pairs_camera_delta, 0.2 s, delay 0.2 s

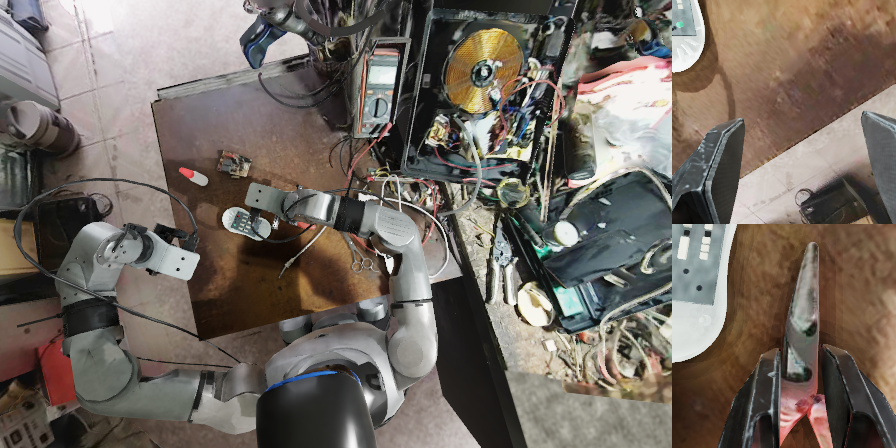R -139 -40 694, -47 -5 88, 26 -96 9, 17. L -313 57 598, 15 16 98, -37 93 -9, 54. Camera 705, 1 -8 -100

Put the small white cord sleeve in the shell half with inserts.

R: position x=-3 y=+1 z=-2 rotation rx=+0.5 ry=-0.7 rz=-1.0 grip=+19 | L: position x=+0 y=+0 z=+0 rotation rx=+0.1 ry=+0.0 rz=+0.0 grip=+1
